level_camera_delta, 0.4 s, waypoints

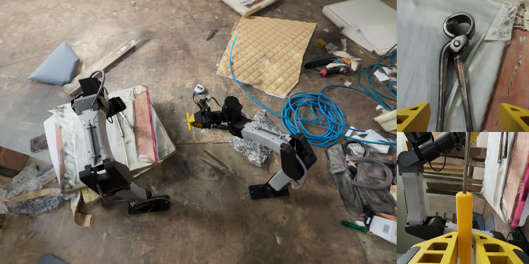R -23 621 345, -99 2 -16, 1 100 9, 11. L -384 649 421, -17 86 49, 85 -13 51, 58. Camera 902, 1 90 43, 100 -1 0

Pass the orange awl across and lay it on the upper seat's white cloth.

R424495509487496510489 L561481456516508467478
